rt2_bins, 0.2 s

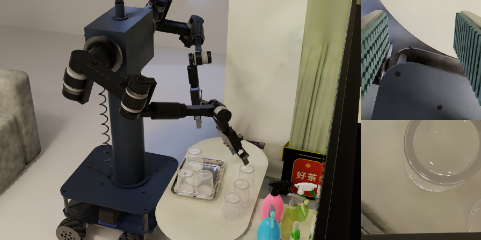R 612 -44 136, 30 34 -89, 74 -67 -1, 82. L 349 193 134, 12 3 -99, 27 -96 0, 40. Base. Camera 926 -1842 1408, -27 82 -51, 95 31 0

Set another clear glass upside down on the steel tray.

0 150 123 126 130 126 114 1 128 128 128 128 128 128 134 128 128 128
